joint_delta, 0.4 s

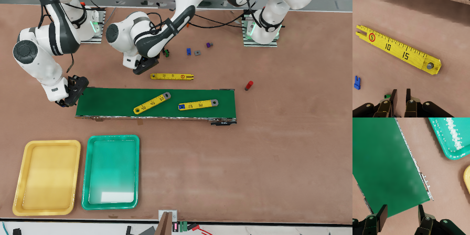R joints -50 1 62 -135 -3 136 -51, 489 -420 163, 0 1 -100, 90 -43 -1, 53. L joints -72 60 12 -53 -14 86 -84, 240 -88 78, -23 38 -90, 31 -85 -44, 19. Camera 865 19 1036, -32 1 -95, -1 100 1

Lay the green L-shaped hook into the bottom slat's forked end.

R500500500500500500500501 L546575450632503414706501
